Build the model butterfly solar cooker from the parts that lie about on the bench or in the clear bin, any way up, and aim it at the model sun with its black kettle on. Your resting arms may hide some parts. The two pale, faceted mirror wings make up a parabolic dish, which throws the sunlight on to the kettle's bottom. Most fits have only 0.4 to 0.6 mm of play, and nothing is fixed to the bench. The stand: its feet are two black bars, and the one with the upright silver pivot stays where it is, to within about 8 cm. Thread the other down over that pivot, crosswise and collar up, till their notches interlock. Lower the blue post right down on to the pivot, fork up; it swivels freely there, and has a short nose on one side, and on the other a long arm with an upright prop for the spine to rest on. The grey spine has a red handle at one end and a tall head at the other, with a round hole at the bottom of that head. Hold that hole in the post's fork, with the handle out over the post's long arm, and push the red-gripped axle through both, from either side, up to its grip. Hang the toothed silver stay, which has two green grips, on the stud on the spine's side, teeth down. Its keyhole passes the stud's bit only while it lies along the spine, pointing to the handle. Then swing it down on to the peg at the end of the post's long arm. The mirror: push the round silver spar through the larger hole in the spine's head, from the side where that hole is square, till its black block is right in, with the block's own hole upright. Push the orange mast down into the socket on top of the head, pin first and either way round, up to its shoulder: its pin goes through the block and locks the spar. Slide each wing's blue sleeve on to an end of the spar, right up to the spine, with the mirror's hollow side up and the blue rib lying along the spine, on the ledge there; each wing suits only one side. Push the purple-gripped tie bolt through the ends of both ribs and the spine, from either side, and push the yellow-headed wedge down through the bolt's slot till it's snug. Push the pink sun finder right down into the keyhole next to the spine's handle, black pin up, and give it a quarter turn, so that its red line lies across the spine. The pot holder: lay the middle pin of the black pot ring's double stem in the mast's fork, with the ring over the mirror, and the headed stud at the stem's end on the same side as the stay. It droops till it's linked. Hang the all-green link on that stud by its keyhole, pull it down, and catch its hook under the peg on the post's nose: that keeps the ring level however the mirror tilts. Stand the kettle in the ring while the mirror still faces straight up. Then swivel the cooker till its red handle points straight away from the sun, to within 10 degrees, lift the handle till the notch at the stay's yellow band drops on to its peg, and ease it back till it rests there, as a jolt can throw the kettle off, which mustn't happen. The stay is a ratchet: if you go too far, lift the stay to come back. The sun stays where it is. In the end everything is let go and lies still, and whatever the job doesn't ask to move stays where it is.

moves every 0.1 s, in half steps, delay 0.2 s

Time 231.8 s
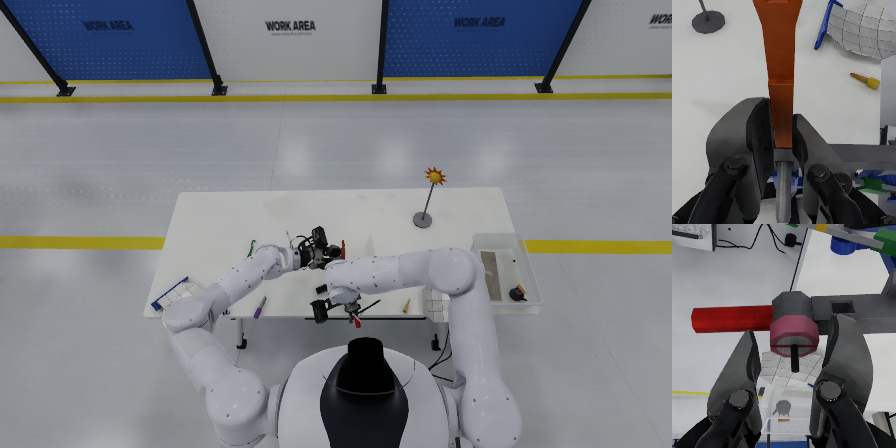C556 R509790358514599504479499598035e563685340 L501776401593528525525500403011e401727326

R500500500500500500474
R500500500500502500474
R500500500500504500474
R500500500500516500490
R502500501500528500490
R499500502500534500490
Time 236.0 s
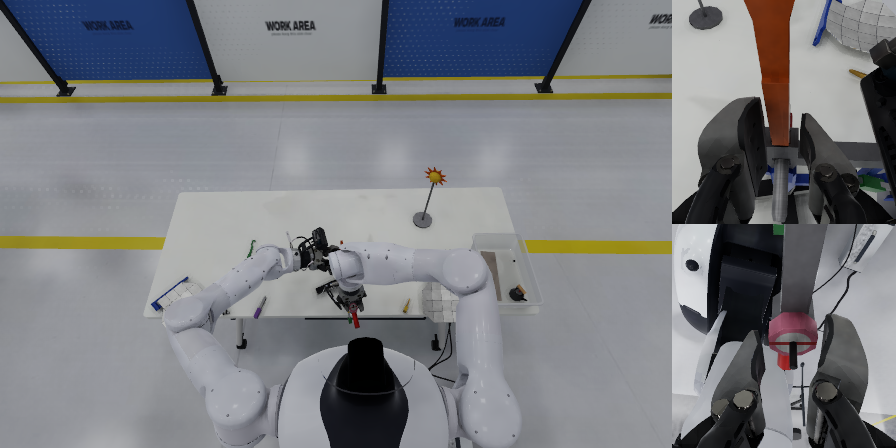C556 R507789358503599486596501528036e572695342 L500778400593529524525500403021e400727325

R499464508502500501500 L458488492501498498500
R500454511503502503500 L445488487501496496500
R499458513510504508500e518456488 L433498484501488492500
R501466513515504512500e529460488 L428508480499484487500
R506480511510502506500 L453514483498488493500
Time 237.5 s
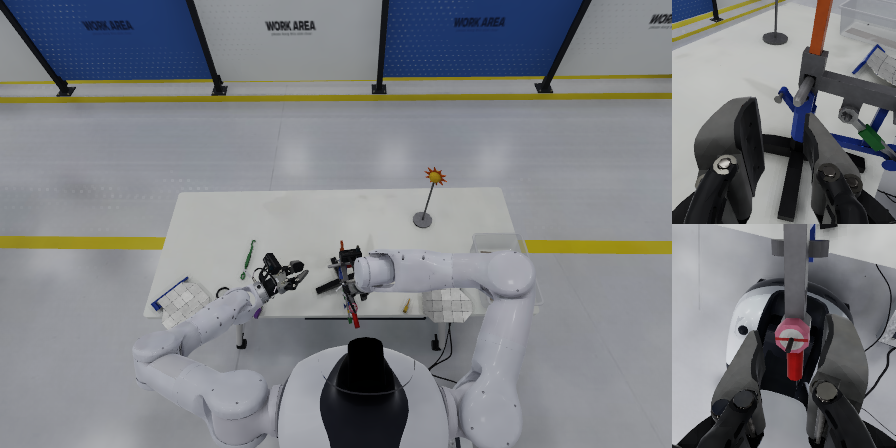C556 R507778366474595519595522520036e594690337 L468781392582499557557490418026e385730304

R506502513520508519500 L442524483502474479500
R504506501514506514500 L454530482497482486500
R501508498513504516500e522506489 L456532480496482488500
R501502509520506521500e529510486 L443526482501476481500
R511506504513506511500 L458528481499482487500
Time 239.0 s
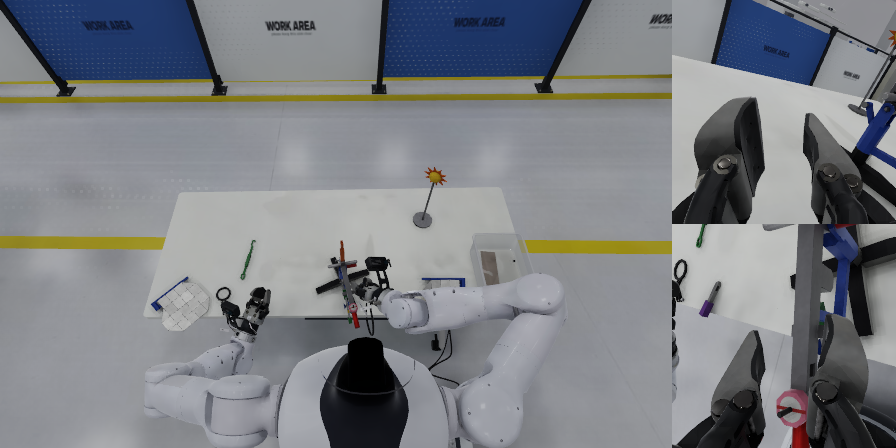C556 R510777375446554564581553524036e614705328 L431795380532470590580459457026e389746290

R503504510522508521500 L443526480502476479500
R507516503510506513500 L460524482500482485500e517530464
R507514505512506513500 L462524483499482487500e519532458
R506502513522508520500 L440526478500474478500
R507516503512506513500 L456524480500482485500
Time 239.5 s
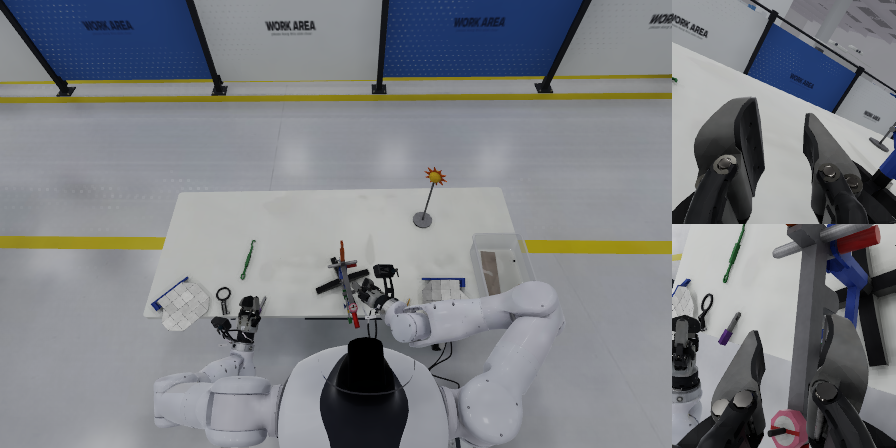C556 R510778376443536574574561528036e615713326 L420801376512466593580447470026e393753285

R506514502509504510500 L460524482500482485500
R503506508516506515500 L443526480501474481500e527532464
R502510505511504511500e496534494 L460522482501482487500e527528459
R502514501504502506500e498526493 L455526478500480485500
R503504503506502507500 L441528476500474478500
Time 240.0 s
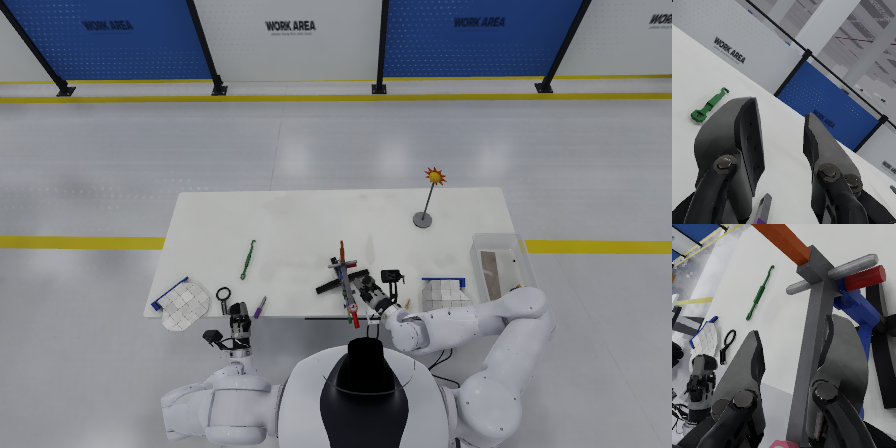C556 R512778378443517581567566534036e614721326 L407806372489465593575435484026e398759279

R503502503505502504500 L460520482500482485500
R500504500 L460520482501482486500e527522470
L442526477502474479500e536528465
L453526477500478485500
L457524479500480485500
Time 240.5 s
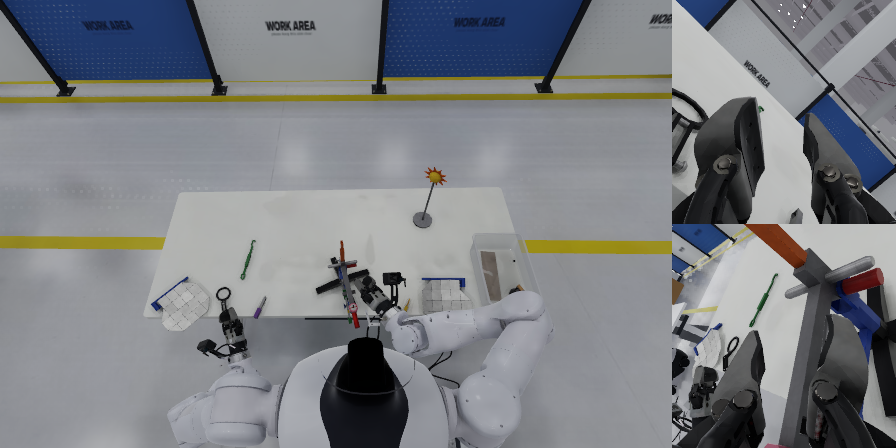C556 R512779379444512582565567535036e613725325 L395810368467467588566425496026e403763274

L443526480500476478500
L461520484500484485500e529518477
L461520484501482486500e536520475
L439530469502472479500
L457522479500480485500
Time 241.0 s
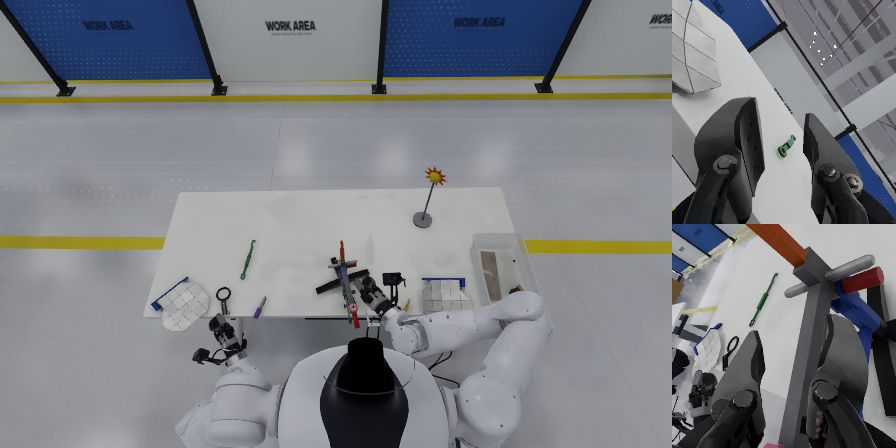C556 R512779379444512582565567535036e613725325 L383816364448473581553416506026e408767270

L459520484500482485500
L446526479502476479500e524512493
L463518485501484486500e527514491
L459520479501482486500
L453524477500478483500
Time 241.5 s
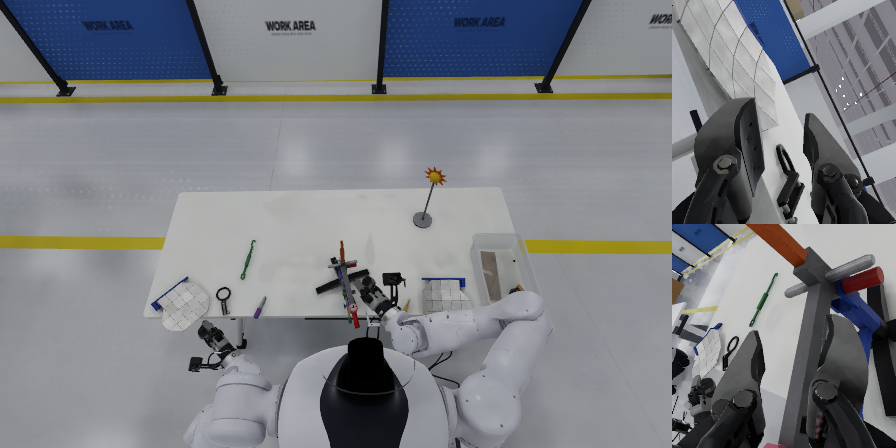C556 R512779379444512582565567535036e613725325 L370821359429482568537408514026e413770268

L457518483501480486500
L468514489501486487500
L473514492500488489500
L477510493500490494500
L483508495500492494500
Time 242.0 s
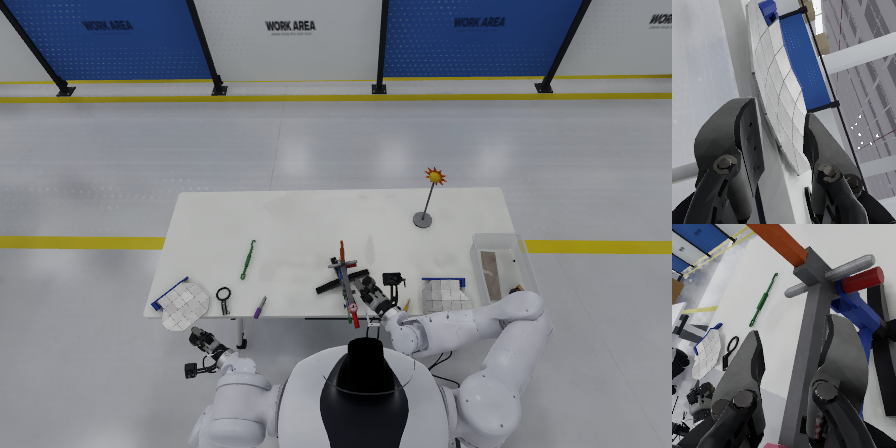C556 R512779379444512582565567535036e613725325 L360826355418492556522404518026e415771268

L485508494500494494500
L491504496
L490504498500496496500e509504499
L488506497500494496500e511504500
L488506493501492496500
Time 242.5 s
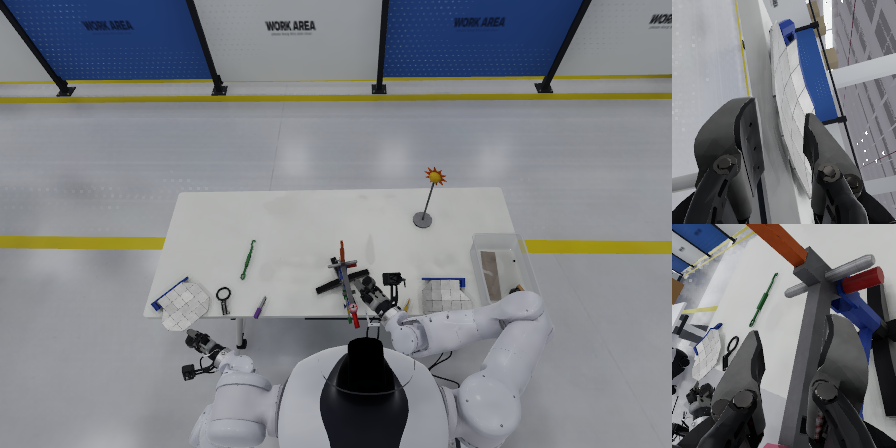C556 R512779379444512582565567535036e613725325 L356828353414496551516403519026e416771269

L491506494
L496502499
hold
hold
hold
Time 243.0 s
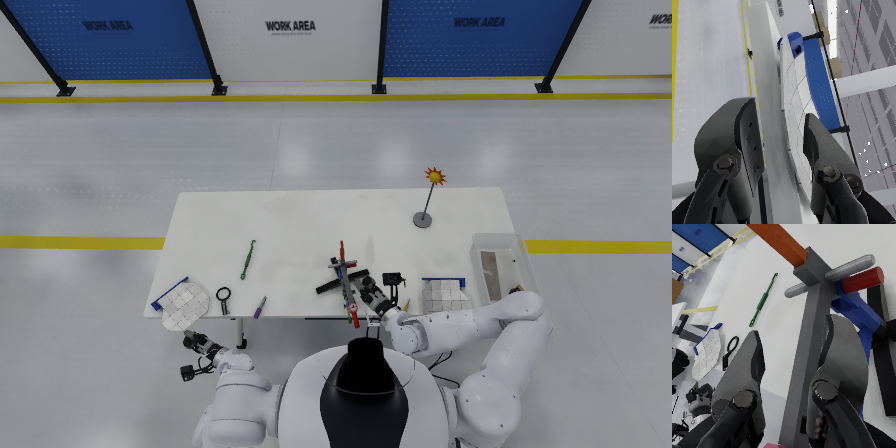C556 R512779379444512582565567535036e613725325 L354829352412497548514403519026e417772270

L490502509499500497500
L479502515
L468498522
L461496523500498500500
L461494523
L461494521
L468496515
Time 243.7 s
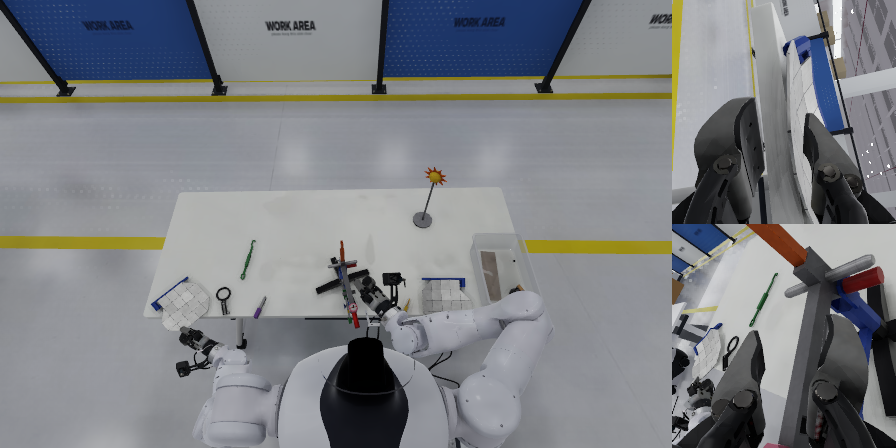C556 R512779379444512582565567535036e613725325 L348830356412500548511403520026e416772274

L476496512
L484496507
L490496504
L493498502
L496498500
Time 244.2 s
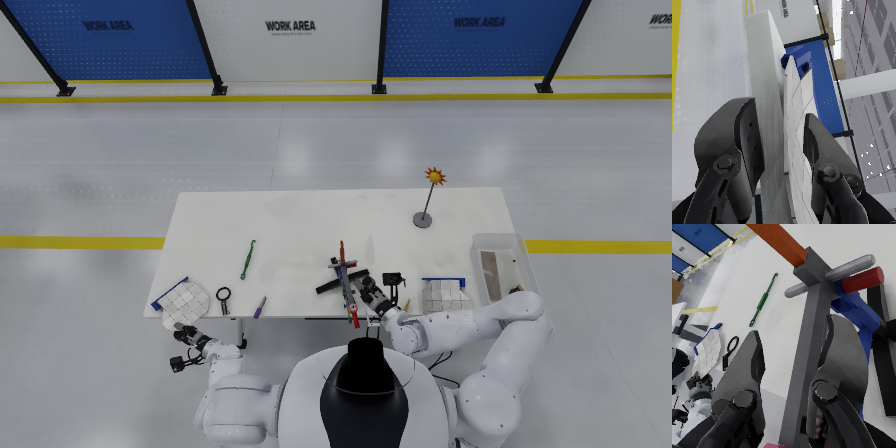C556 R512779379444512582565567535036e613725325 L342830360412499547511403520026e416771280

L498498499500500500474
L498498499500500500474
L498498499500500500486
hold
hold
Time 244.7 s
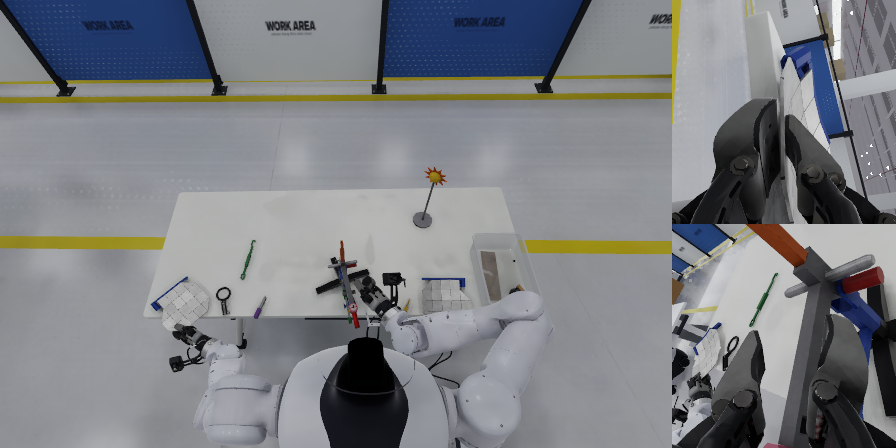C556 R512779379444512582565567535036e613725325 L342829360412499547511403520003e416771280

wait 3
L500494500
L501488498
L501478496
L503472497
L503468499
L501468498
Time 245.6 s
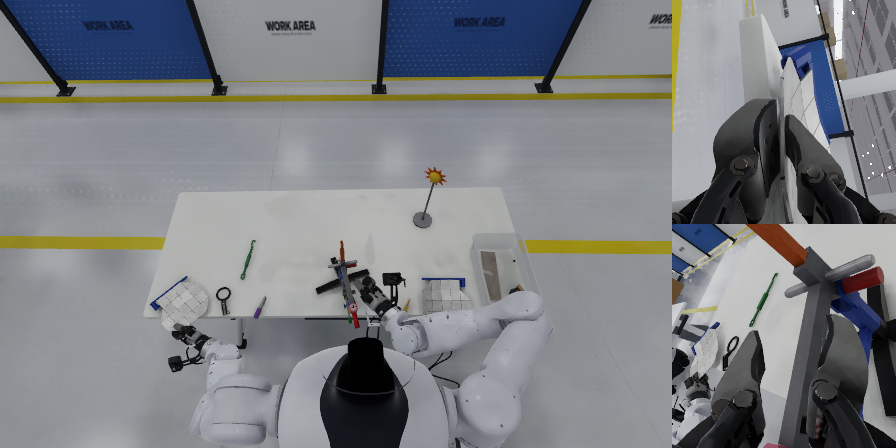C556 R512779379444512582565567535036e613725325 L342827359412500547511403521003e414770276

L501474498
L501480498e501500486
L500490500e505502493
hold
hold
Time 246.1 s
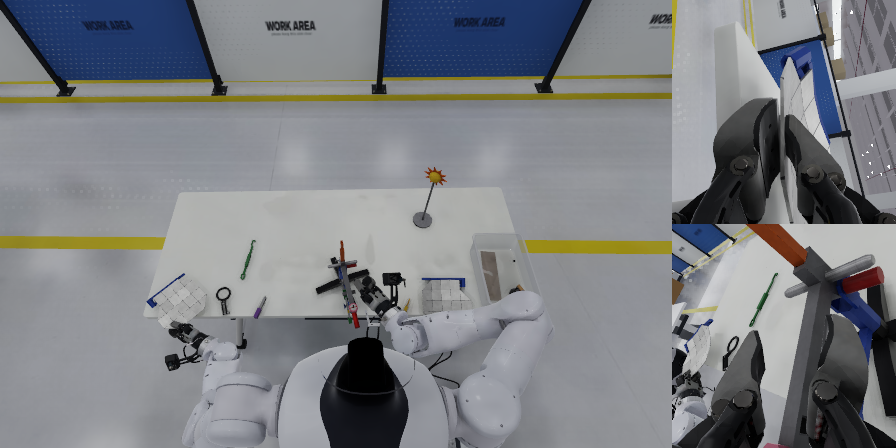C556 R512779379444512582565567535036e613725325 L342820359412499547512403520003e411769270

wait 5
L515494506500508500498
L530490510500518500498
L546482514498528499498
L554476517498534499498
L561474520498540499498
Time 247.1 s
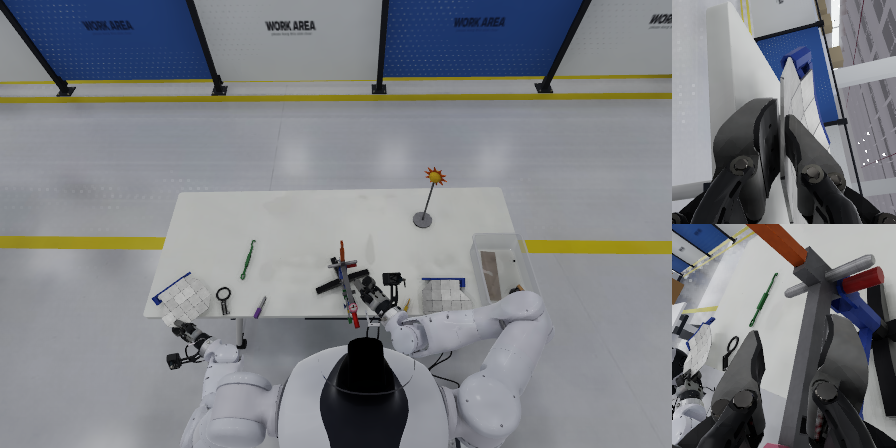C556 R512779379444512582565567535036e613725325 L347819361416500554512403519003e410768267

L565474520498540499498
L566474518496540500498
L567472520496540500498
L565472520496540500498
L567472520496542500498
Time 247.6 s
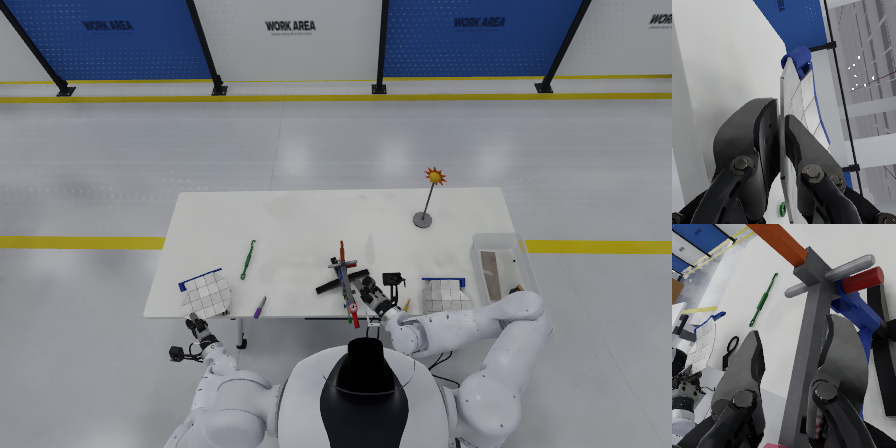C556 R512779379444512582565567535036e613725325 L364813366439503579517403516003e402760256

L567472520495542502498e470464484
L567472520495540502498e472466489
L537482510497522501498
L536480512497522501498
L555476518495532502498
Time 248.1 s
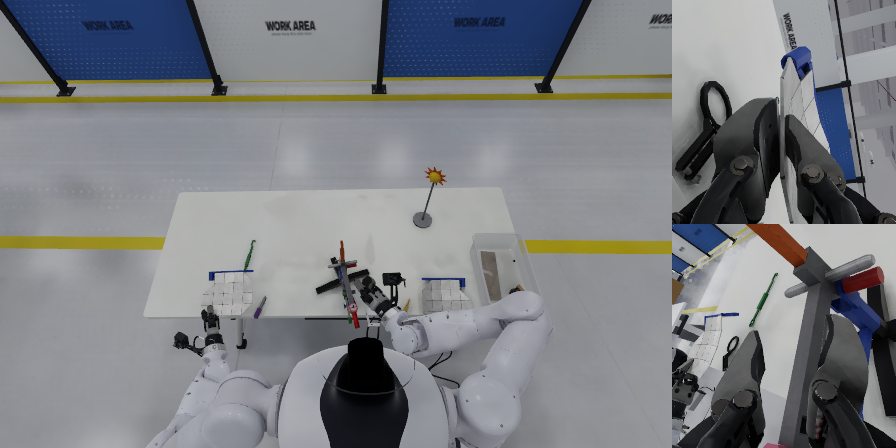C556 R512779379444512582565567535036e613725325 L381808371470506595523404514003e395751252

L540480514499524504498
L540480514497524503498
L556478516495532502498
L542480514497524503498
L540480514497524503498
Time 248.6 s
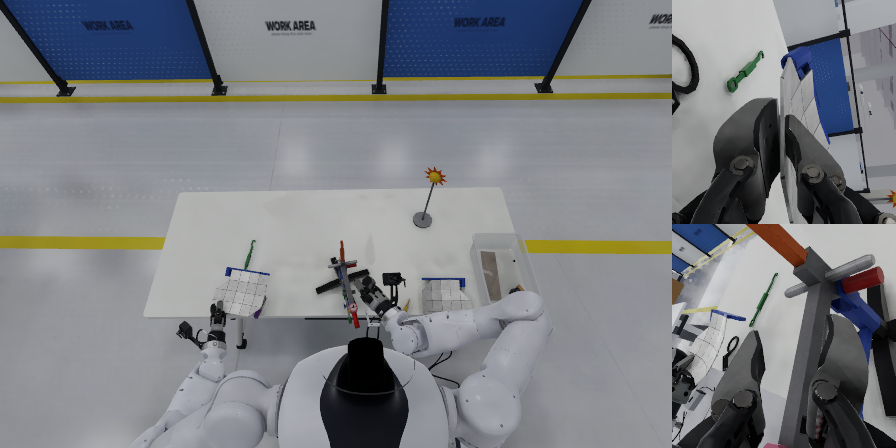C556 R512779379444512582565567535036e613725325 L392804375492510599527404512003e389744254

L555478518492532503498
L542480514497524503498
L542480514496524505498
L555478518491530505498
L541478516496522505498
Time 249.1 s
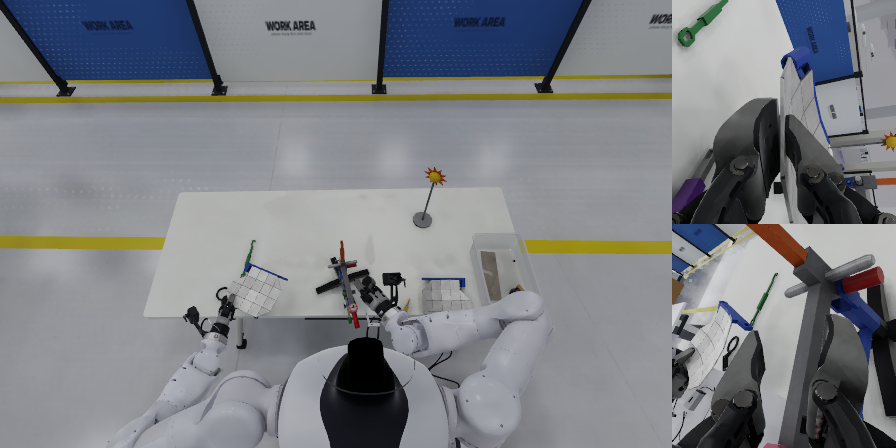C556 R512779379444512582565567535036e613725325 L404800378515514598532406509003e384737258

L543476517496524505498e491486518
L557476518491532505498e489482523
L540472518499522504498
L539472520499522504498
L557478518491530505498
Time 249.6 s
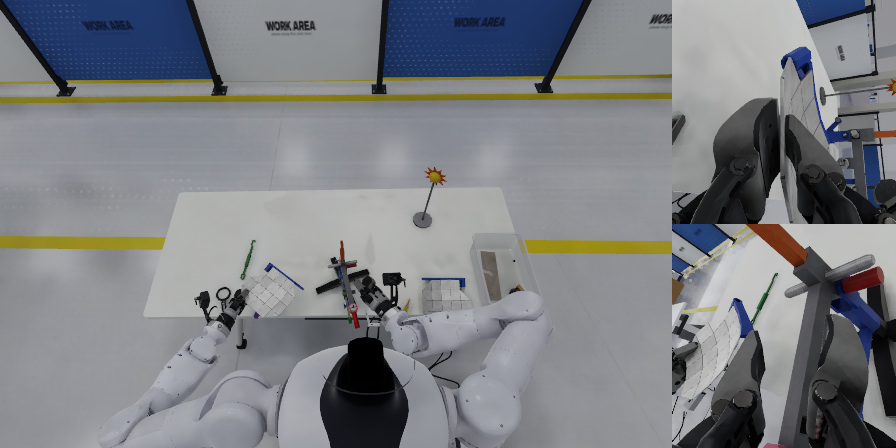C556 R512779379444512582565567535036e613725325 L417795381537522590537408507003e380732263

L540476518496522505498
L542472519496522505498
L557476518491530507498
L544474520496522505498
L541470523496520505498
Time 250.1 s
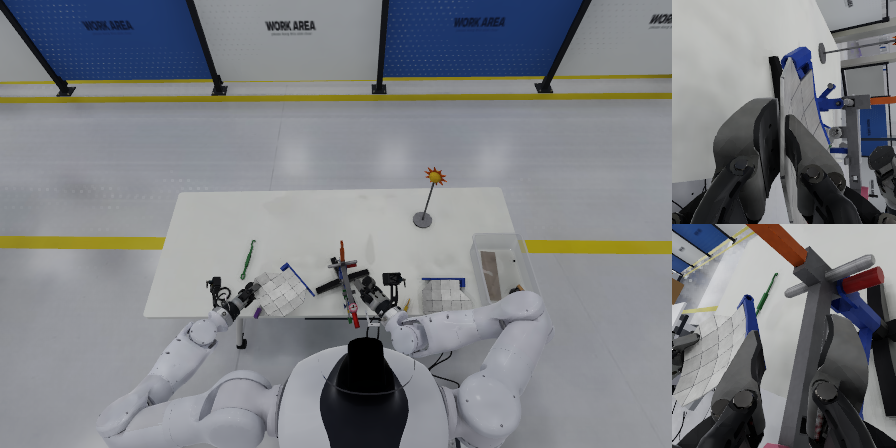C556 R512779379444512582565567535036e613725325 L429792383555530578543410505003e379730269

L557476518488528508498
L541472521496520505498
L540470524497520503498
L546480518491522507498
L547472523494520504498
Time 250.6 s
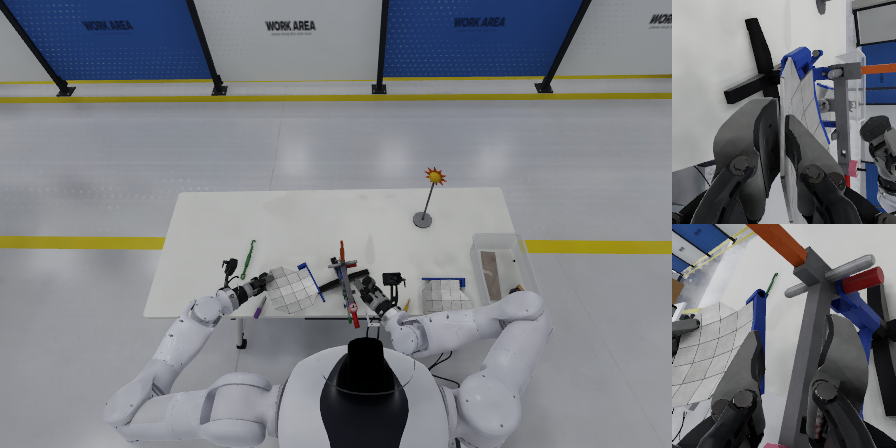C556 R512779379444512582565567535036e613725325 L441787387568539562548412501003e380733277

L537472521497516503498
L530482516497514503498
L525484514497512503498
L519486512497508503498
L515488510497506501498
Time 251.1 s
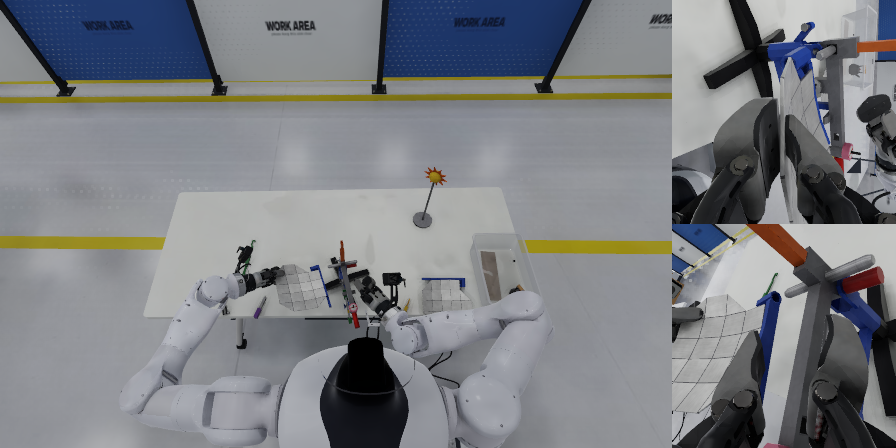C556 R512779379444512582565567535036e613725325 L451783389575546547553415498003e383739285

L512492507
L512494507497504501498
L513494505497506501498
L514490508497506501498
L510494506
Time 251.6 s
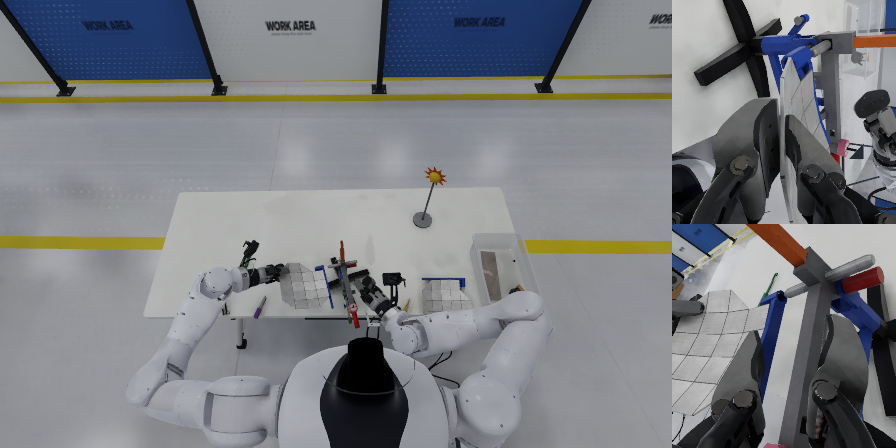C556 R512779379444512582565567535036e613725325 L455782391577549541554416498003e385740289

L507494505
hold
hold
hold
L504498501
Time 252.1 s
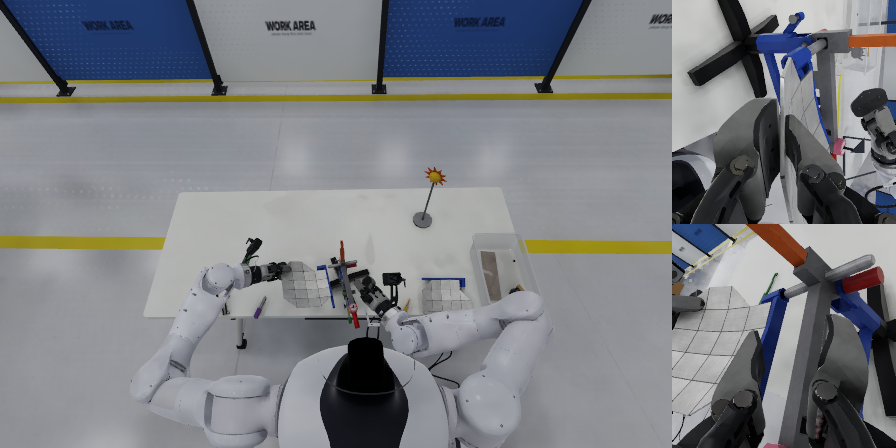C556 R512779379444512582565567535036e613725325 L456781391577549539555416498003e386741292

L508500501
L514500503
L516498504
L514496503
L512498503
L514500503
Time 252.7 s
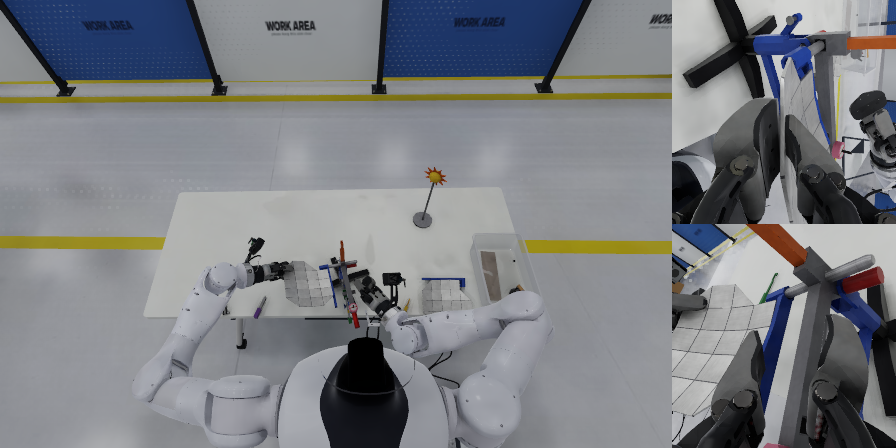C556 R512779379444512582565567535036e613725325 L458781392577550539555416498003e387742292

L512498503
L514498503
L514498503
L513498501
L510498502
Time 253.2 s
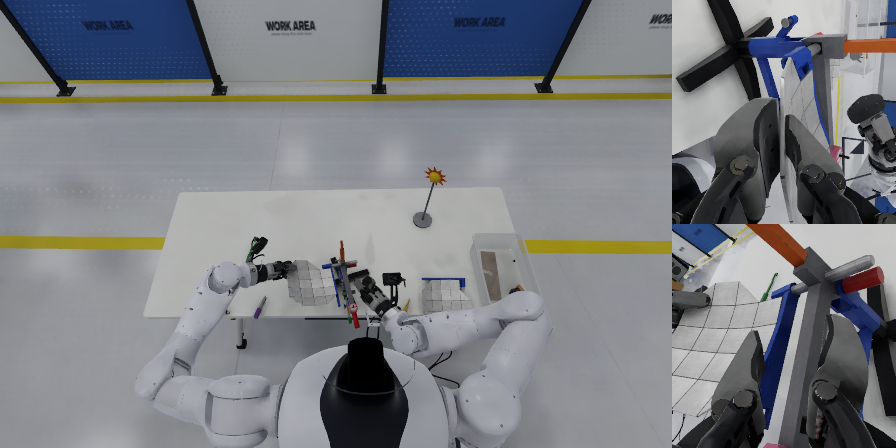C556 R512779379444512582565567535036e613725325 L461781392577550539555416498003e388743293

L512498503
L508498501
L504498501
hold
hold
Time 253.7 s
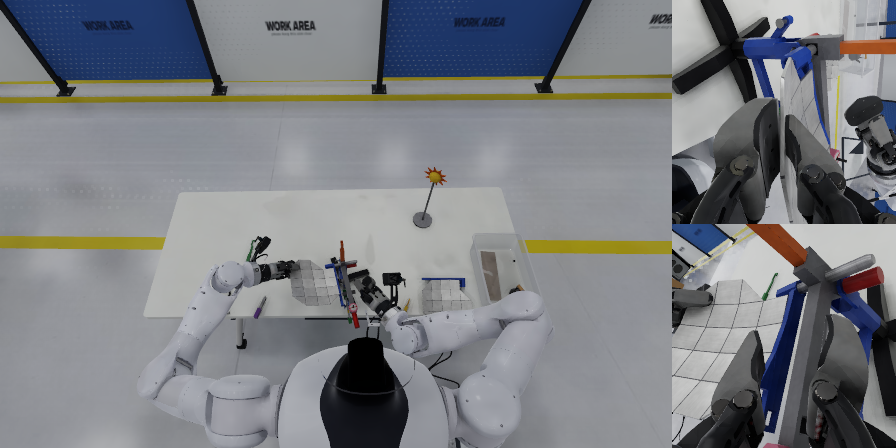C556 R512779379444512582565567535036e613725325 L463781393578549539555416498003e389744294

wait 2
L504500501
L510500502
L514500503
L516498504
L514498503
L514498503
L514498503
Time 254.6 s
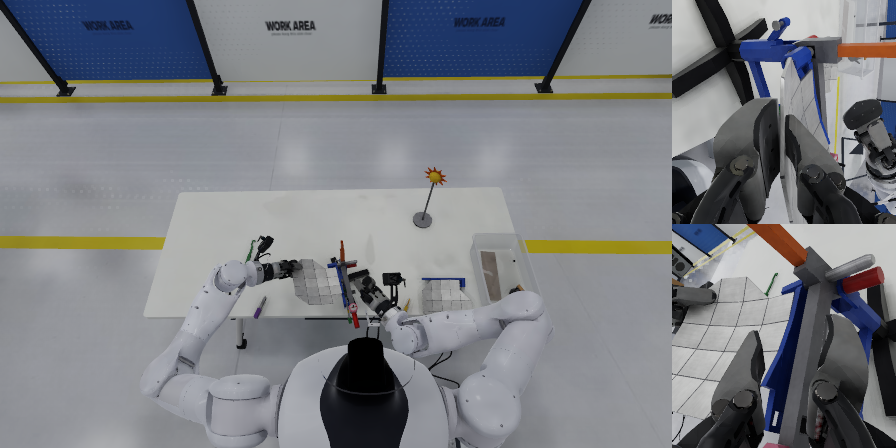C556 R512779379444512582565567535036e613725325 L466781393578550539555416498003e389745295

L510498502
L510498502
L510498502
L510498502
L508498501
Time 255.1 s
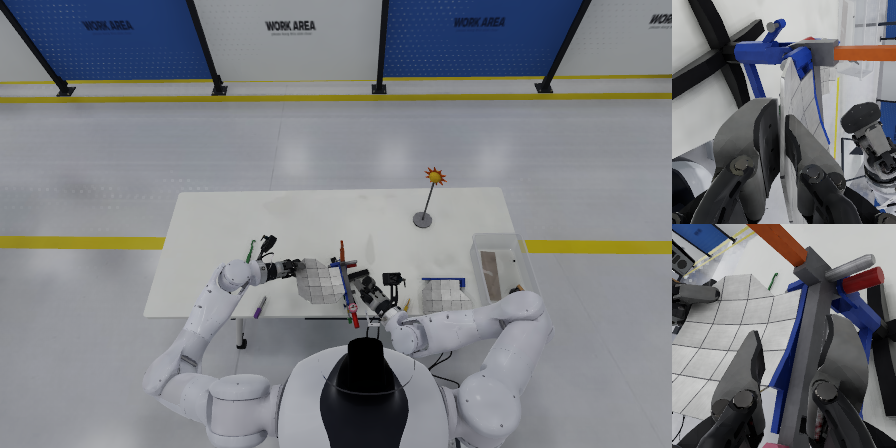C556 R512779379444512582565567535036e613725325 L468781394577550539555416498003e390745296

L506498500
L500500500
hold
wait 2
R523514496498506506500 L500500500500500500514
R544528492496510509500 L500500500500500500511
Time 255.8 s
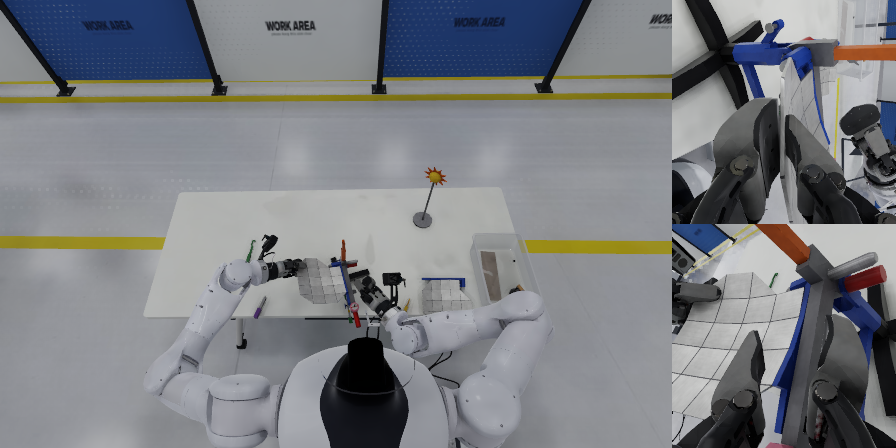C556 R512779379444512582565567535036e614725325 L469781394577550539555416498003e391746296

R562540486494514510490 L495498496500500500507
R565540483493516512490 L491494494
R565538483493516512493 L487494495
R566536481496516511500e528528457 L481490493
R568534480497516512500e527528453 L477486487
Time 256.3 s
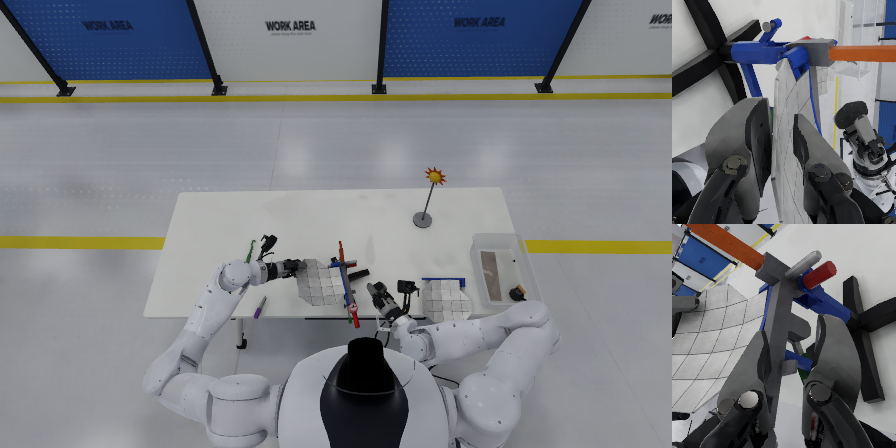C556 R524785376451509587561575526028e618729320 L469780394578549540554416498013e390745296

R570534481497518514500 L474484485501502503500
R548522489499512508500 L482490491
R546520486501512509500 L486490492506502502500
R559520481501516513500 L488486491507506503500
R571530474499518513500e520524450 L485482490509506506500
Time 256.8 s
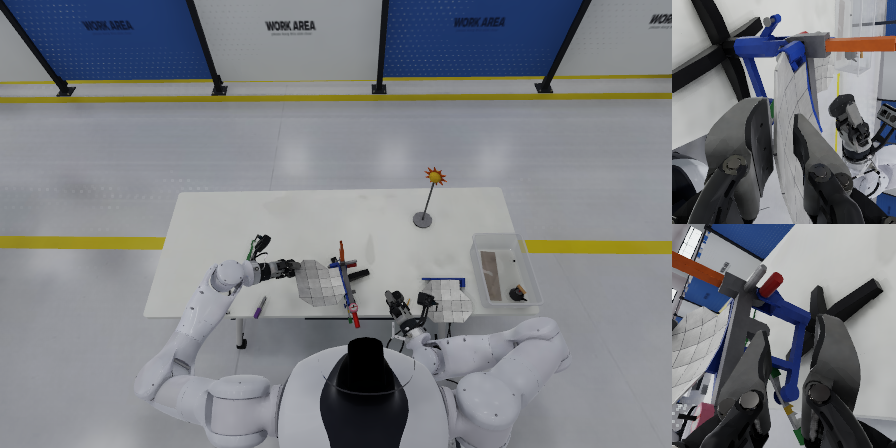C556 R538791373462506592556581518027e623734311 L464777392578549540555416496013e387742293

R546522482500512506500e518522455 L490486494507504505500
R550520483501514509500 L499488497509506504500
R559516482505518515500 L506490500515510506500
R572526475503520514500 L509486499517512507500
R543518483502512507500e511518457 L507488498512508503500
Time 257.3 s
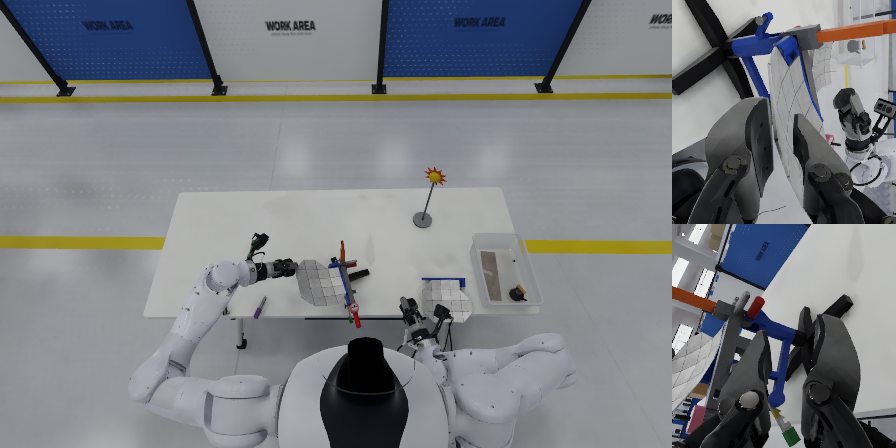C556 R552795368474500597548587513027e626738302 L462773390578548540557419486013e386740292

R543518483502514507500e508522452 L514490503512508503500
R560520479505520515500 L521492506517512507500
R568528475505522515500 L527488508519512506500
R563532476503522514500e497526458 L532492511519512506500
R560534474502522516500e496532445 L538494513519514506500
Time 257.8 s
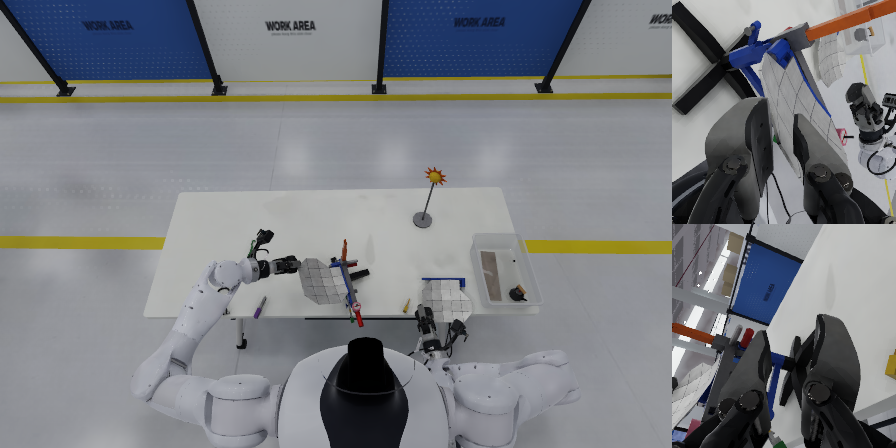C556 R567800363490495599540591509027e627744294 L466771391580546539559425470013e387741294

R560534474501522513500 L539492511518514503500
R558538478502522512500 L543494515520514504500
R556542477501524513500 L551498518521514506500
R552542478499524513500 L550498515517512505500
R549546481497524512500 L546500514516512504500
